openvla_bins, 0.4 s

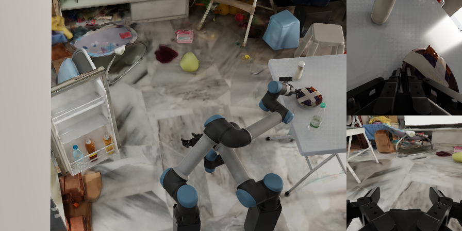R 102 153 3111, -55 -41 73, 82 -40 40, 85. L 792 -148 2756, 68 8 72, 72 3 -69, 9. Camera 2800, 0 -65 -76

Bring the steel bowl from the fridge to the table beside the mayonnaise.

128 128 128 128 128 128 255 128 127 127 128 129 129 69
